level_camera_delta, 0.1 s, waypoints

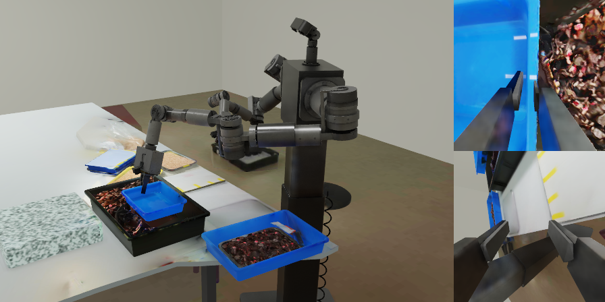R -25 713 1984, -5 65 -76, -20 74 64, 47. L -319 731 1576, -19 93 -31, -55 15 82, 11. Camera 863, 0 34 94, 100 0 0

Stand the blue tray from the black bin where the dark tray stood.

R500500498500500500500 L498478503497500500489
